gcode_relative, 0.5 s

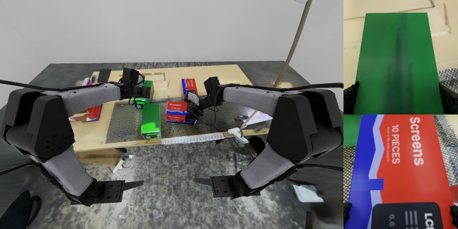R 374 -123 80, 11 68 -73, 98 -19 -4, 87. L 521 155 95, 68 -10 -73, -14 -99 0, 90. Camera 47 -14 566, 53 -3 -85, -4 -100 1

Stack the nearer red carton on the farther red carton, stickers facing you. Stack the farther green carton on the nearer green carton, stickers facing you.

T1 G91 G1 X9.5 Y3.0 Z34.1 A0.4 B-0.2 C0.1 S70.1
T2 G91 G1 X-3.2 Y-0.2 Z2.2 A0.1 B1.9 C-0.2 S70.2
